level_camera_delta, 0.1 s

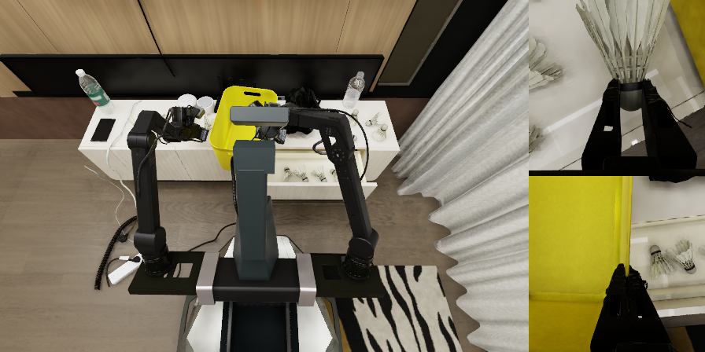R 24 767 597, 4 82 57, 99 6 -15, 3. L -264 885 714, 33 70 63, 88 1 -47, 17. Camera 950, 0 88 48, 100 0 0

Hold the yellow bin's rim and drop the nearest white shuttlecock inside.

R500500500500500500497 L495466503502498500483
